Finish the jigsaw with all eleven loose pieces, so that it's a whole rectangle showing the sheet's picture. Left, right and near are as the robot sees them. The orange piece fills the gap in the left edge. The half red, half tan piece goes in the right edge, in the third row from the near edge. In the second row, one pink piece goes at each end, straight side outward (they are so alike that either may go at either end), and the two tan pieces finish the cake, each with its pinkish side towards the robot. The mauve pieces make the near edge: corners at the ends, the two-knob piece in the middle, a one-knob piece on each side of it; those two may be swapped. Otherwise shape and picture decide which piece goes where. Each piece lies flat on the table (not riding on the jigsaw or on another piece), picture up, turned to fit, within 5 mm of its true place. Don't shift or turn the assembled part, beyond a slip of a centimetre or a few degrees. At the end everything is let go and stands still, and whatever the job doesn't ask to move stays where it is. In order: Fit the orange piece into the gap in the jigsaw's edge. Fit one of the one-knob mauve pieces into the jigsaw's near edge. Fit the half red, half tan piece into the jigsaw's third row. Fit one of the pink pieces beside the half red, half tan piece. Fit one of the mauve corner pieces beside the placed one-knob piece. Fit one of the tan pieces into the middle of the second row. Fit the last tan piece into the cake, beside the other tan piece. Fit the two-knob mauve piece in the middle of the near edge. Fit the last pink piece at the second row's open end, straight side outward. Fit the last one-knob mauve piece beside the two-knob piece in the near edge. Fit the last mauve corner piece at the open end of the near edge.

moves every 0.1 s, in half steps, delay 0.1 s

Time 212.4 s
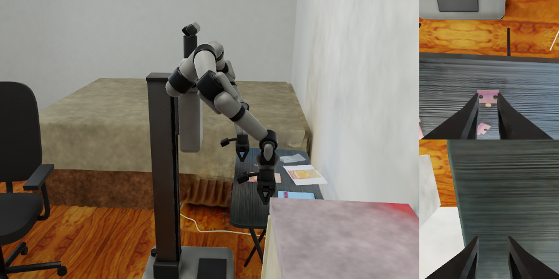C521 R553700587501600500511500599028e501586581 L541713718501600500506500600018e515604779

hold
L500500502500500500490
hold
L500498500500500500504
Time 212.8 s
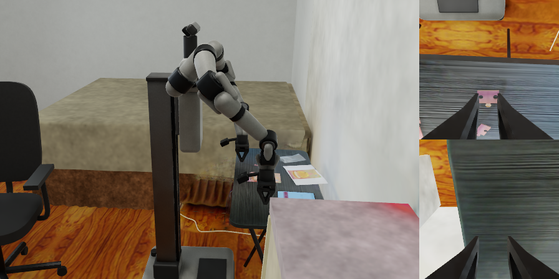C521 R553700587501600500511500599028e501586581 L541713718501600500506500600018e515605779

L507492476
L513488453500502500490
L520486427
L525488420498504498504
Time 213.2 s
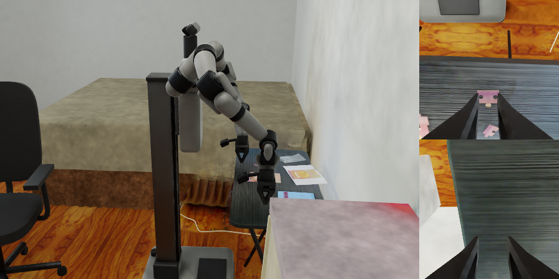C521 R553700587501600500511500599028e501586581 L541713713499600501507499600018e517607777

L527490422
L526494424
L526496428498500498490
L522496435
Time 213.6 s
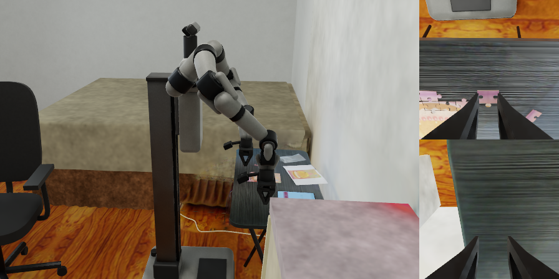C521 R553700587501600500511500599028e501586581 L545711698500600500510500600018e522614771

L515496455500500498504
L514498465
L514498469
L514498469498498500490
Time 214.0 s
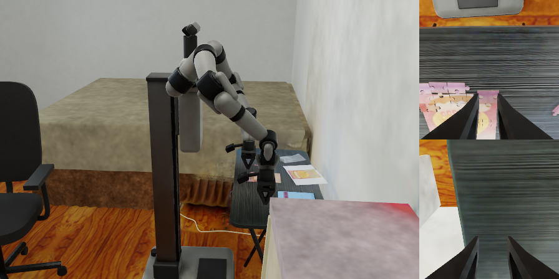C521 R553700587501600500511500599028e501586581 L547711690500600500511500599018e525618766

L512496473
L509500487500500498504
L504504494
L504510500
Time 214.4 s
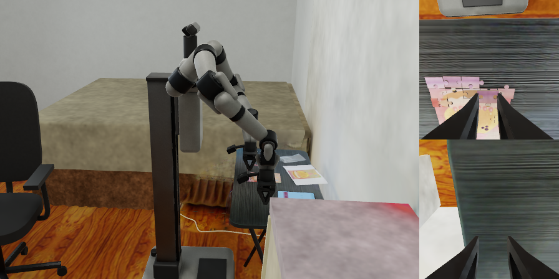C521 R553700587501600500511500599028e501586581 L548711686500600499511501599018e526620764

L506514500500502500490
L506514498
L506512494498500498504
L506506494
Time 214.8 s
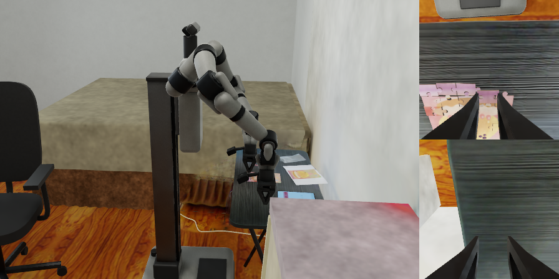C521 R553700587501600500511500599028e501586581 L547714687499600501512500599018e526621763

L506502496498500498490
L508498498
L510498497500500498504
L508498498
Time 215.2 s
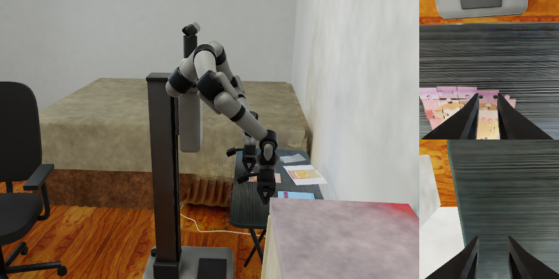C521 R553700587501600500511500599028e501586581 L547715687499600500512500599018e526622763

L508498498500500498490
L508498498
L504498498500500498504
hold
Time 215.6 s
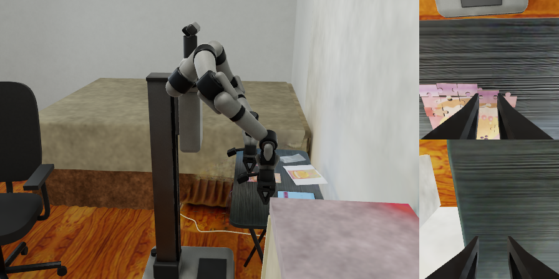C521 R553700587501600500511500599028e501586581 L548715686500600500512500599018e526622762

L500498500500500500490
hold
L498498500500498500504
L498500500500498500507
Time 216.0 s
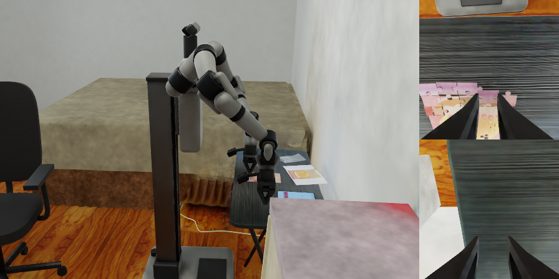C521 R553700587501600500511500599028e501586581 L548715686500600500512500599018e526622762

L498504500
L498508500
L500508500
L500506498
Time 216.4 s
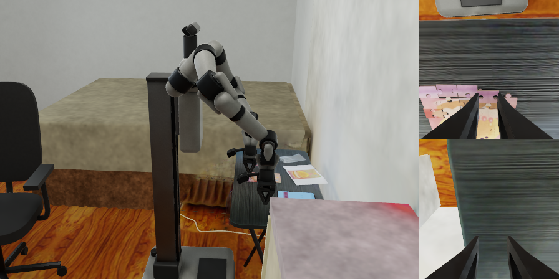C521 R553700587501600500511500599028e501586581 L548716686500600500511500599019e526622762

L502504496
L502502496
hold
hold
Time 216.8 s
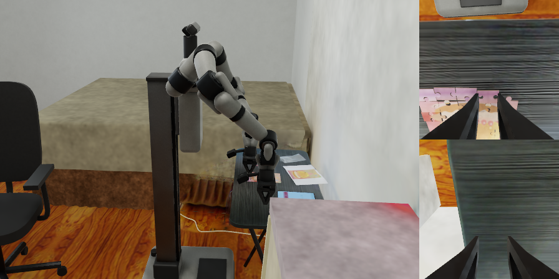C521 R553700587501600500511500599028e501586581 L548716686500600500511500599019e526623762

hold
hold
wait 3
L500498500500500500514
L500498500500500500509
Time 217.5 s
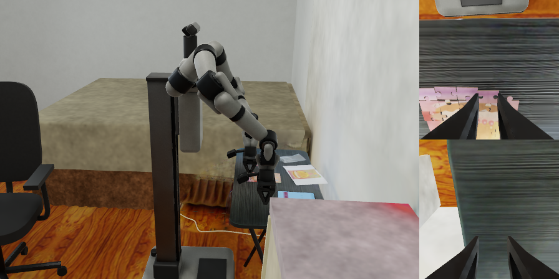C521 R553700587501600500511500599028e501586581 L548717686500600500511500599021e526623762

hold
hold
hold
hold
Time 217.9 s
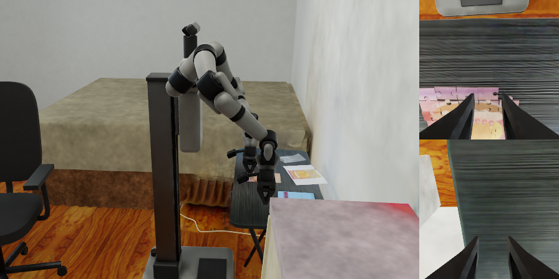C521 R553700587501600500511500599028e501586581 L548716686500600500511500599028e526623762

hold
L500486500
L500474500
L500480502
L500492506
L498498506
L496500506
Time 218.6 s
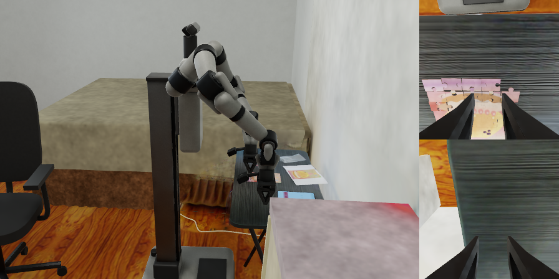C521 R553700587501600500511500599028e501586581 L549714685501600499511501599028e526622763

L496500504
L498500504
hold
hold
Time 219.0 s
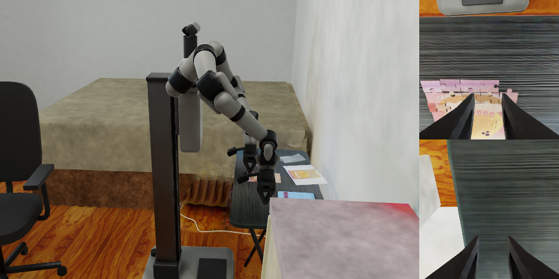C521 R553700587501600500511500599028e501586581 L548714686501600500511500599028e526621763

hold
L507494522500510500504
L517488543500522500500
L526488563500524500500
L532492572500520498500
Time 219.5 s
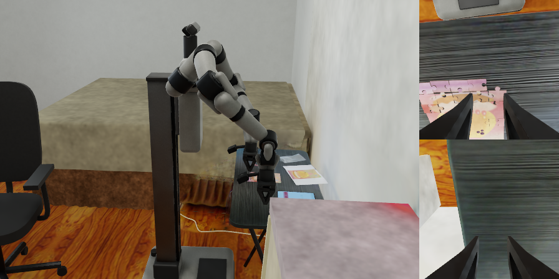C521 R553700587501600500511500599028e501586581 L549713689499600499518501598031e527619764

L534492570500518498500
L534494570502518498500
L532496562500518498500
L525496555500516498500
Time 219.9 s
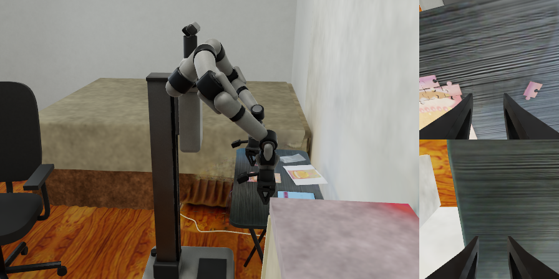C521 R553700587501600500511500599028e501586581 L554712704499600499532501595031e527611768

L518496539502512498500
L516496529500514500500
L516498527500518500500
L516496527500516498500
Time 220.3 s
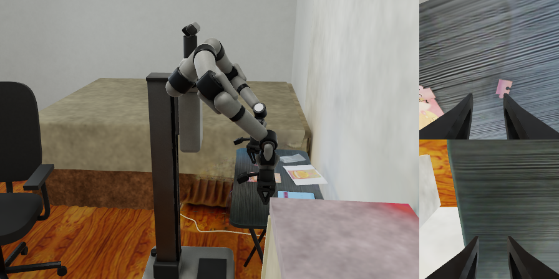C521 R553700587501600500511500599028e501586581 L557712711500600499541501591031e526609770

L511496517500512500500
L507500510500518500500
L506506504500524500500
L504508496500518500500
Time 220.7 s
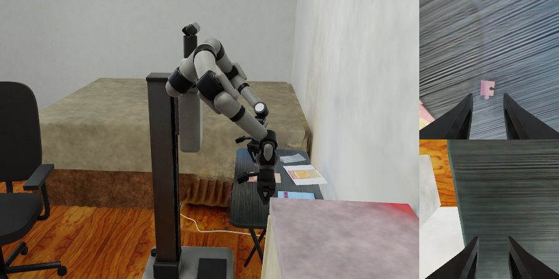C521 R553700587501600500511500599028e501586581 L559713715500600500550500586031e527608770

L502512496500506500500
L498512498
L496514500
L500508496
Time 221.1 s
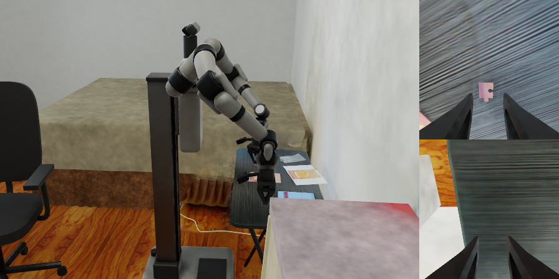C521 R553700587501600500511500599028e501586581 L559715715500600500554500584031e527609769

L502502494
L502500494
hold
hold
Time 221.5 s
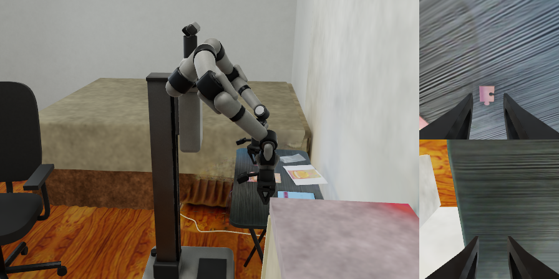C521 R553700587501600500511500599028e501586581 L559715715500600500554500584031e527610768

L502504496500504500500
L504510494
L502510496
L498508498
L500504500
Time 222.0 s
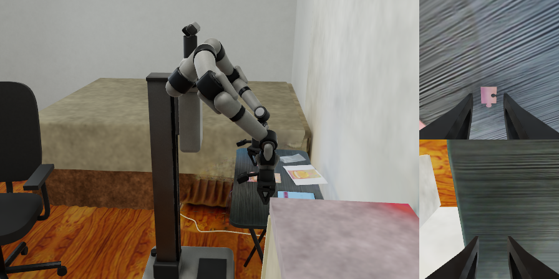C521 R553700587501600500511500599028e501586581 L560717714500600500555500583031e528611767

L502504500
hold
L502502500
hold
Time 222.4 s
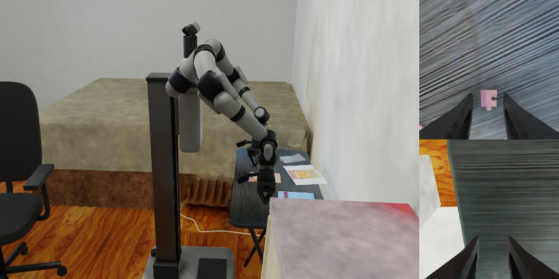C521 R553700587501600500511500599028e501586581 L559718714500600500555500583031e528612767

L502504500
L502504500500502500494
L502504500500502500494
L500504498500500500480
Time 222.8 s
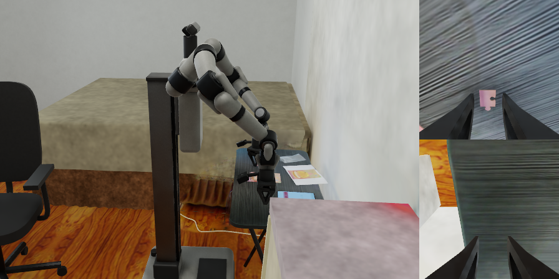C521 R553700587501600500511500599028e501586581 L560718715500600500556500583027e528612767

L498504496500500500483
L496504496500500500492
L496502498500500500495
L496502498500500500495
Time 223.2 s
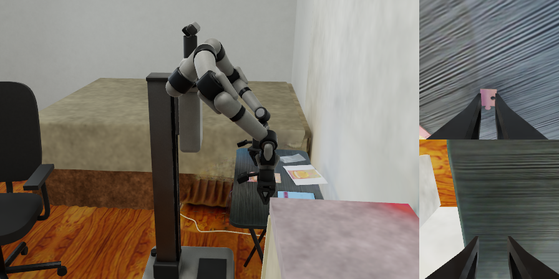C521 R553700587501600500511500599028e501586581 L560718714500600500556500583014e528612767

L496502498500500500495
L496498498
L496492498
L496480498
L498468500
L500476504
L504486508
